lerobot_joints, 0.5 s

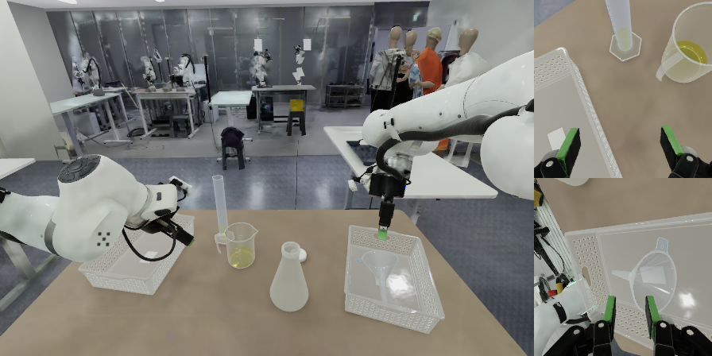R joints 13 17 -16 -101 16 85 -67, 483 -353 130, -51 23 -83, 73 -39 -56, 33. L joints -21 -17 -1 -156 -1 172 16, 482 219 133, 50 -20 -84, -53 -84 -12, 84. Camera -74 -36 591, 90 1 -45, 1 -100 -1
{"right_j1.pos": 13.4, "right_j2.pos": 17.3, "right_j3.pos": -16.1, "right_j4.pos": -101.3, "right_j5.pos": 16.3, "right_j6.pos": 84.7, "right_j7.pos": -67.2, "right_grip.pos": 39, "left_j1.pos": -21.1, "left_j2.pos": -17.4, "left_j3.pos": -0.9, "left_j4.pos": -156.4, "left_j5.pos": -1.0, "left_j6.pos": 171.5, "left_j7.pos": 15.6, "left_grip.pos": 100}

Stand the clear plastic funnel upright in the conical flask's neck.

{"right_j1.pos": 12.4, "right_j2.pos": 21.3, "right_j3.pos": -16.0, "right_j4.pos": -97.4, "right_j5.pos": 16.7, "right_j6.pos": 81.3, "right_j7.pos": -68.6, "right_grip.pos": 38, "left_j1.pos": -21.1, "left_j2.pos": -17.4, "left_j3.pos": -0.9, "left_j4.pos": -156.4, "left_j5.pos": -1.0, "left_j6.pos": 171.5, "left_j7.pos": 15.6, "left_grip.pos": 100}
